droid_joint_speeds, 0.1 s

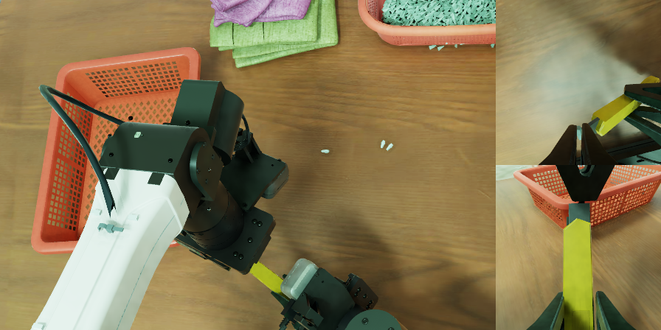R joints 73 116 37 64 10 3, 172 190 79, 46 85 -26, 88 -48 0, 20. L joints -6 75 59 -74 0 18, 201 235 136, -2 0 -100, -39 -92 0, 4. Camera -1 -2 852, 38 30 -88, 14 -95 -27

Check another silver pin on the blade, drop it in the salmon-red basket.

[0.00, 0.00, 0.00, 0.00, 0.00, 0.00, 1.00, 0.10, 0.00, 0.08, -0.05, 0.00, -0.22, 1.00]
